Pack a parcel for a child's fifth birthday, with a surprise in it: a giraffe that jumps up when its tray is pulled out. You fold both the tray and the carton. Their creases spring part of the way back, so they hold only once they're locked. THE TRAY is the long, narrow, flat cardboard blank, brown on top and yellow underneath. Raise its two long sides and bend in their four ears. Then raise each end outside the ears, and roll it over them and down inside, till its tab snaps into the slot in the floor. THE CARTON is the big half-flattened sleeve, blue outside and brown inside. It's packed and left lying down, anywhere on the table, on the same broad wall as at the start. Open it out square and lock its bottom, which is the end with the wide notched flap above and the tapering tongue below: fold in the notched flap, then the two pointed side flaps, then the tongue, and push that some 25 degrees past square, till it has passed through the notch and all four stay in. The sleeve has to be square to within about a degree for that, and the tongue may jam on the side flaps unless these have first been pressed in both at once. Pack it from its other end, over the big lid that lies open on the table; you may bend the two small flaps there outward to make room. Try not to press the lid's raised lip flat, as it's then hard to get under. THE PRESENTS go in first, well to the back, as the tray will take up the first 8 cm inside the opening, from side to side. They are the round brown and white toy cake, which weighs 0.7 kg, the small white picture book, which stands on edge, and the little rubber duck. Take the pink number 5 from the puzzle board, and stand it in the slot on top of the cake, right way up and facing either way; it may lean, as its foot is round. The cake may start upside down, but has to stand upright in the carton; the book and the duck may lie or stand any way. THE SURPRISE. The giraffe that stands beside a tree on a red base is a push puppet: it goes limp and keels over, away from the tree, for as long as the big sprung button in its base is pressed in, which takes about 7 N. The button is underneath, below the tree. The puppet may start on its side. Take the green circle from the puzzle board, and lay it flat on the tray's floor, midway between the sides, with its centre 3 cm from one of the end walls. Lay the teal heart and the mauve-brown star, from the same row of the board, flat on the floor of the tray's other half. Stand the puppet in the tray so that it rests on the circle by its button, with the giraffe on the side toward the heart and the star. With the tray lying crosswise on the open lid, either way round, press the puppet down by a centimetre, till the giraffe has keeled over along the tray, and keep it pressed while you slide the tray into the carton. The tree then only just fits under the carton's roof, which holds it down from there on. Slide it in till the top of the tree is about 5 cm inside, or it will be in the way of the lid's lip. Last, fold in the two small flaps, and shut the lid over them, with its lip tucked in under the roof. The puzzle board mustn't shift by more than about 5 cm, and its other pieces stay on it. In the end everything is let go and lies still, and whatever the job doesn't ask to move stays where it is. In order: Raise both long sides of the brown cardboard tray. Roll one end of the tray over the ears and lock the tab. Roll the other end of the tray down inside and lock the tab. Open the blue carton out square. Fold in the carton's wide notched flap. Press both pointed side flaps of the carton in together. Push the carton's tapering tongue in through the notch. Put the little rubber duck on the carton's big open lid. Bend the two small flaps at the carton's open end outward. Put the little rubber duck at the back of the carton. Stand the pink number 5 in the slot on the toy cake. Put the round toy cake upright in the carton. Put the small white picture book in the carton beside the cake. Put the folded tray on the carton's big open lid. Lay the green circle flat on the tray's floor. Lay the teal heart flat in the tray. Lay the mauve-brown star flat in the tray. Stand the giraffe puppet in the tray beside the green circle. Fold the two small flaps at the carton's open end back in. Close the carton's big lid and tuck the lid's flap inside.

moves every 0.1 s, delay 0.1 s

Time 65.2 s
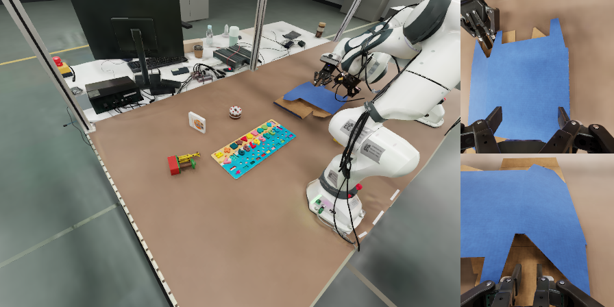C548 R661687582451570448428500569026e789576603 L666660520494591542569534436080e643540399

R503505497
R503505497
R503505497 L501501498
R503505497 L501501498
R503505497
R503505497
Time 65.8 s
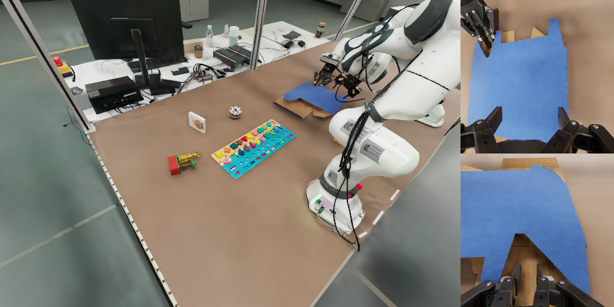C548 R661687582451570448428500569026e790575603 L666660520494591541569534436080e645541399

R503505497
R503505497
R503505497
R503505497
R503505497
R503505497
R505496500 L506523492
R508487502 L513545485
R513474507 L513538489
R514464511 L506511499
R508465508499503497500 L498490504
R501471504499506494500 L497495500
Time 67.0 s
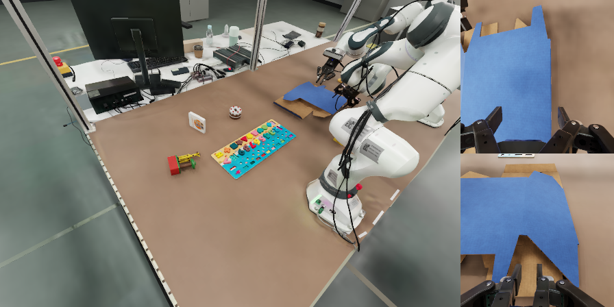C548 R665678586452571449428501570025e792569601 L670671516494591542569534436080e650545401

R480481494500516486514 L500503499
R465489490500525479514 L502502500
R453496488502529478522
R453499488502529480512
R459503495502531482520
